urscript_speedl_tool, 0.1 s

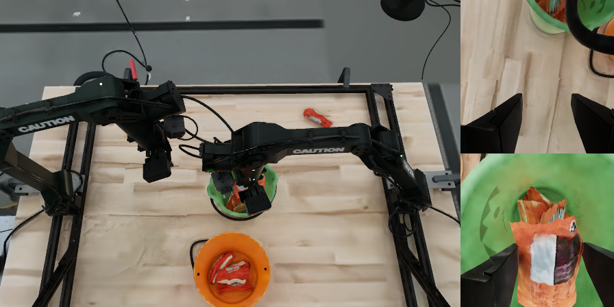R 32 892 297, -9 100 1, -33 -3 94, 49. L -140 808 337, 31 95 -8, 17 -14 -98, 36. Camera 1040, 0 92 39, 100 0 0

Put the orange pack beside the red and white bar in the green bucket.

speedl(in_tool([-0.007, 0.002, 0.068, 0.09, -0.21, 0.13]), a=5) # right
rq_move(237) # right
speedl(in_tool([0.000, 0.000, 0.000, 0.00, 0.00, 0.00]), a=5) # left
rq_move(140) # left
